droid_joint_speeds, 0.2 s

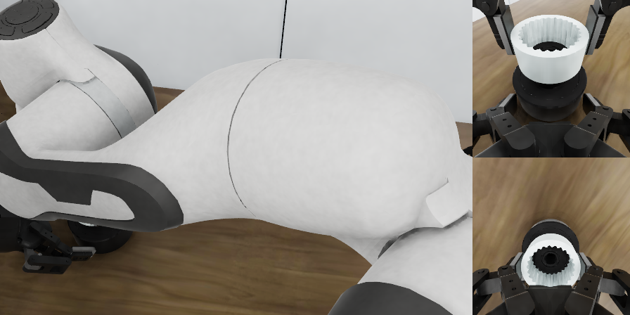R joints 31 35 23 -90 -15 122 73, 452 278 89, 0 0 -100, -87 -50 0, 65. L joints 16 10 11 -147 -77 124 107, 436 306 23, 40 -68 -62, -86 -51 0, 82. Camera 53 23 793, 57 7 -82, 13 -99 0

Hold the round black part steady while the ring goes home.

[0.01, 0.02, -0.01, -0.01, -0.01, 0.04, 0.00, 0.53, 0.00, 0.00, 0.00, 0.00, 0.00, 0.00, 0.00, 0.15]
